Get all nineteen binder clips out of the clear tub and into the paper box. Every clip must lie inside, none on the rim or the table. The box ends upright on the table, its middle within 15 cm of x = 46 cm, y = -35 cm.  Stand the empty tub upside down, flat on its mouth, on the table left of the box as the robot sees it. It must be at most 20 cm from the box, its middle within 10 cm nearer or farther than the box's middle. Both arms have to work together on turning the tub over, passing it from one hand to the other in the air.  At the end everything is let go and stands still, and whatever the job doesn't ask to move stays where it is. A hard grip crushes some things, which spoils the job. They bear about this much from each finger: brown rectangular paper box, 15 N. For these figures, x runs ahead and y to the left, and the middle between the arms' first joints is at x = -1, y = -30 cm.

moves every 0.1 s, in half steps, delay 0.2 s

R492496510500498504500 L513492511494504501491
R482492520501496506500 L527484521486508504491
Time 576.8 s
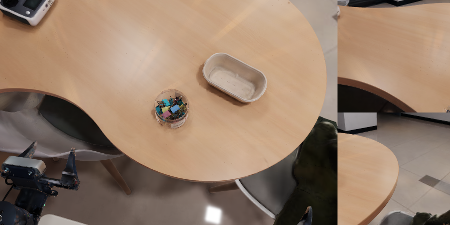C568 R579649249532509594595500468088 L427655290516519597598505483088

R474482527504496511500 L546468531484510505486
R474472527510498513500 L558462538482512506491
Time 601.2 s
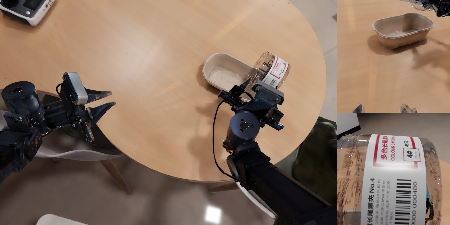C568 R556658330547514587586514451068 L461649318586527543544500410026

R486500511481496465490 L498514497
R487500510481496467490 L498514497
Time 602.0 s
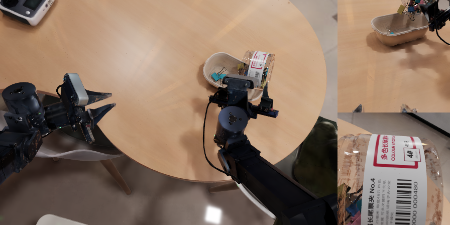C568 R551659333547515587585465460068 L461650317586528542544499410026

R491500505481494467490 L498506501
R491500505482494466490 L498504501
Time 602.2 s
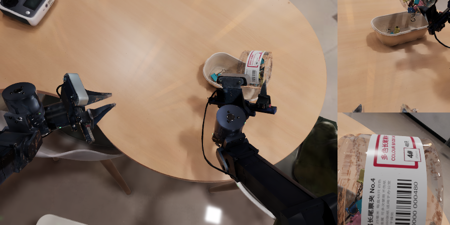C568 R550659333548516586581454464068 L461650317586528542544499410026

R491502505480494466490 L498504501
R491500505480494466490
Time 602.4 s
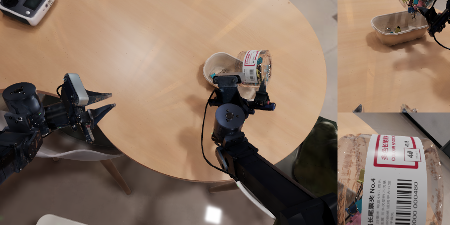C568 R550659334548516587576444468068 L461650317586528542544499410026

R491498505481494467490
R490500503479494468490
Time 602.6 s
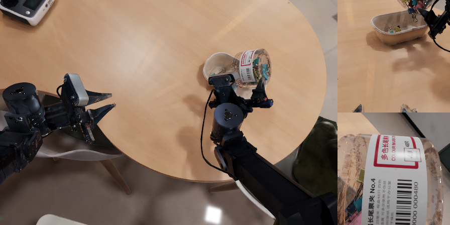C568 R549659334547517587571434474068 L461650317586528542544499410026

R489502504478494467490
R485502506477494465490
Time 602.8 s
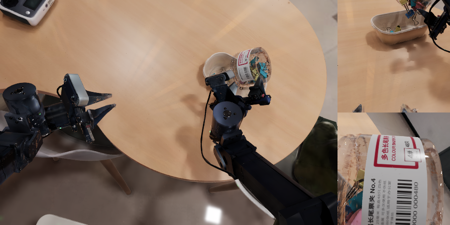C568 R549659335547517586564426480068 L461650317586528542544498410026

R485504506476494463490
R486508504473492463490
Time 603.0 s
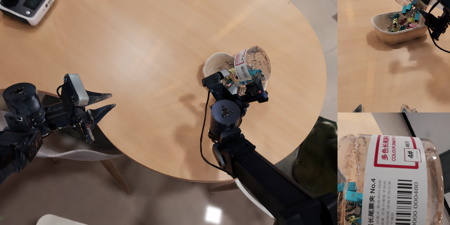C568 R548658335547518586556419486068 L461650317586528542544498410026

R492512498473492463490
R495510496473492463490
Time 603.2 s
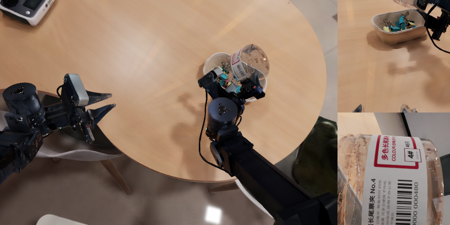C568 R546658336547518586547412493068 L461650317586529542545498410026

R495508496483494475490
R496506498491498489490
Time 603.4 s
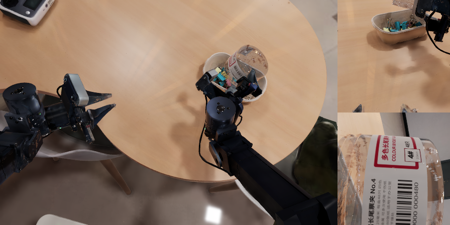C568 R546659336547520586537407501068 L461650317586529542545498411026

hold
hold
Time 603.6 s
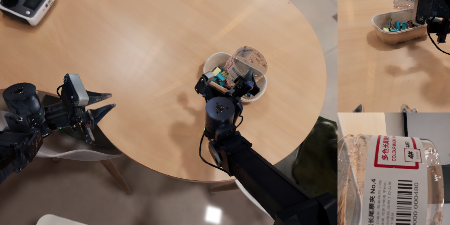C568 R546660336547521586530405507068 L461650317586529542545498411026

hold
hold
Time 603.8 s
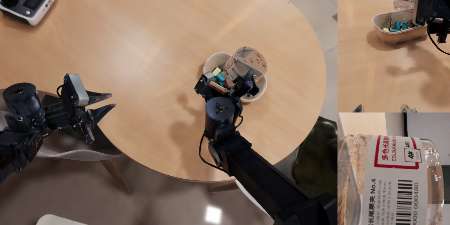C568 R546660336547521586529405507068 L461650317586529542545499411026

hold
hold
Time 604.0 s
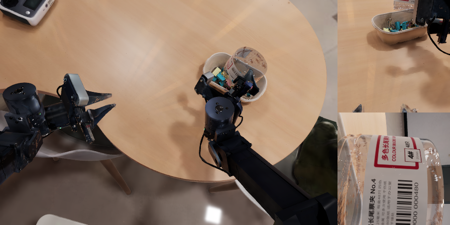C568 R546660336547521586529405507068 L461650317586529542545499411026

hold
hold
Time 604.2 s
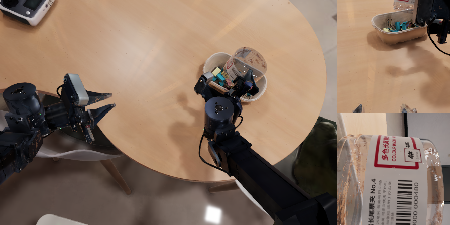C568 R545660336547521586529405508068 L461650317586528542545499411026

R480490505497492499490
R461478512495484496490
R436474517491474493490
R423472520489468493490
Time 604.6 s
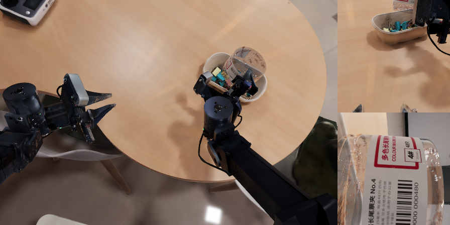C568 R544659336546522586528405509068 L461650317586528542545499411026

R436480517490474494490
R436490517489472493490
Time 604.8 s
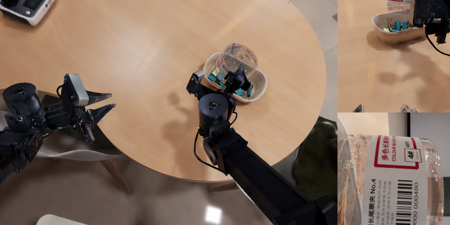C568 R538657338539524589526404514068 L461650317586528542545499411026

R431494518488468491490
R438498516490472492490
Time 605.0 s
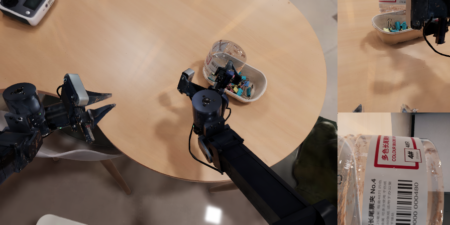C568 R532655340532526591524405519068 L461650317586528542545499411026

R433510517487468489490
R430518519484464489490
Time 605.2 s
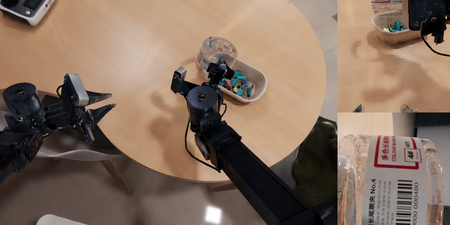C568 R526654341525528593520405523068 L461650317586528542545499411026

R449514512488472491490
R451520511488472491490
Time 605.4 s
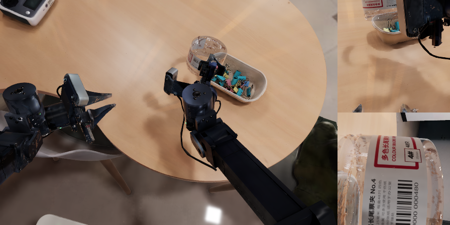C568 R520654343517531594515405528068 L461650317586528542545499411026

R445528514487466489490
R441546514484458489490
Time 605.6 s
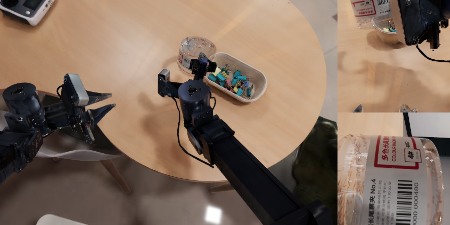C568 R515655344510534594511406533068 L461650317586528542545499411026

R445558509482456490490
R464564505485464490490
